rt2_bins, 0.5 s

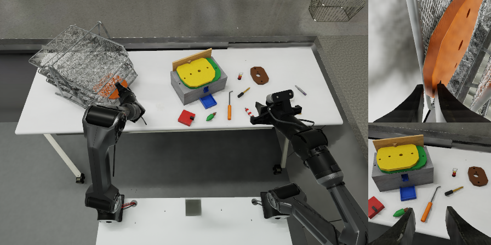R 261 -228 285, 85 20 -48, 23 -97 1, 32. L 489 291 61, 81 36 -46, 29 44 85, 14. Camera -141 47 895, 49 -2 -87, -3 -100 1

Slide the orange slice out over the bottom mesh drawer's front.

0 128 128 128 128 128 128 172 117 111 129 127 128 128 229
